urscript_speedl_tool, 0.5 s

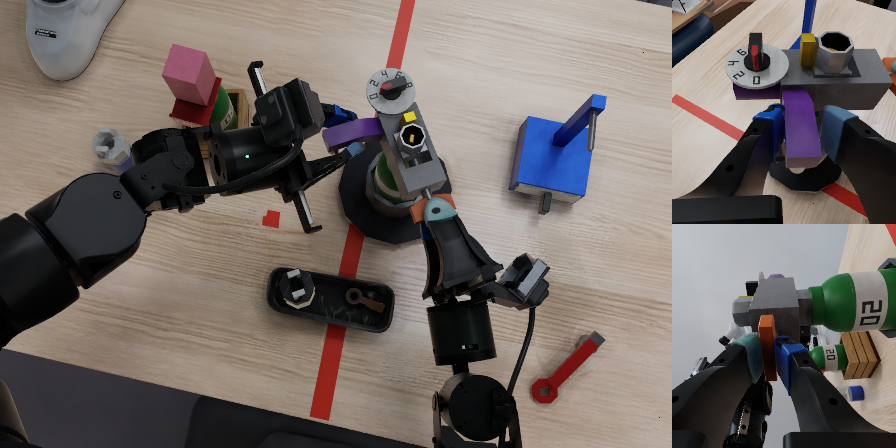R 95 652 141, -32 1 95, -11 99 -4, 9. L 16 636 215, 86 42 31, 34 0 -94, 18. Camera 821, 0 98 19, 100 0 0

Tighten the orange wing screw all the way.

speedl(in_tool([-0.003, -0.001, -0.001, 0.02, -0.01, 0.01]), a=5) # right
rq_move(166) # right
speedl(in_tool([0.002, -0.003, -0.002, 0.00, 0.01, 0.00]), a=5) # left
rq_move(255) # left
